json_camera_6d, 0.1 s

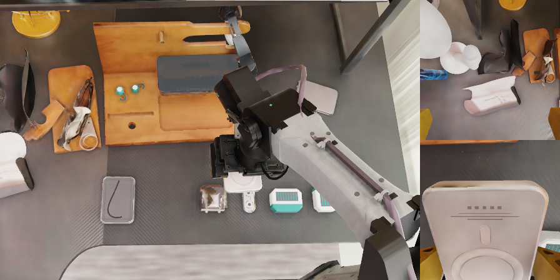R 57 48 830, -12 32 94, 99 -3 14, 66. L -395 -72 572, -11 -15 98, 99 -2 11, 94. Camera 870, 11 -33 -94
{"right": {"position": [0.057, 0.048, 0.830], "rotation": [-0.076, -0.948, 0.309, 0.990, -0.035, 0.137], "gripper": 0.066}, "left": {"position": [-0.395, -0.072, 0.572], "rotation": [-0.003, -0.988, -0.152, 0.993, -0.021, 0.113], "gripper": 0.094}}

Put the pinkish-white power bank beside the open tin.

{"right": {"position": [-0.016, 0.068, 0.824], "rotation": [0.004, -0.936, 0.351, 0.994, 0.041, 0.098], "gripper": 0.060}, "left": {"position": [-0.395, -0.072, 0.572], "rotation": [-0.003, -0.988, -0.153, 0.993, -0.020, 0.112], "gripper": 0.094}}
